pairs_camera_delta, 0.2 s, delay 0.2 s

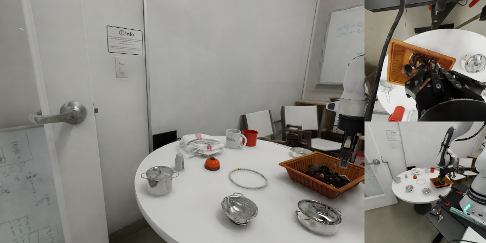R 538 139 612, 0 97 24, -71 17 -68, 7. Camera 403, 1 -97 -25

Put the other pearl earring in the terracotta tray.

position x=-6 y=+47 z=+30 rotation rx=+0.2 ry=+1.1 rz=+0.8 grip=-7
